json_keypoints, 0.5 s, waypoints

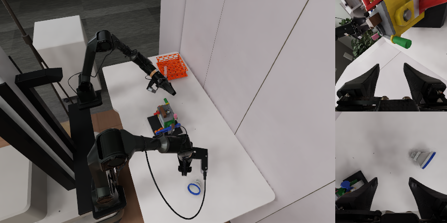R 356 -284 115, 19 15 -97, -43 -87 -22, 79. L 432 79 167, 39 -86 -32, 41 48 -78, 60. Camera 134 -627 959, 22 58 -78, 93 -36 0
{"right": {"points": [332.5, -302.4, 231.3, 377.2, -240.7, 126.1, 334.3, -327.6, 103.9]}, "left": {"points": [385.1, 182.3, 206.3, 448.2, 97.8, 136.4, 415.2, 59.7, 198.6]}}

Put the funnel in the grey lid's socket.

{"right": {"points": [322.6, -370.4, 222.2, 403.0, -333.0, 127.1, 309.8, -349.6, 94.5]}, "left": {"points": [385.3, 182.3, 206.6, 448.5, 98.0, 136.3, 415.2, 59.5, 199.1]}}
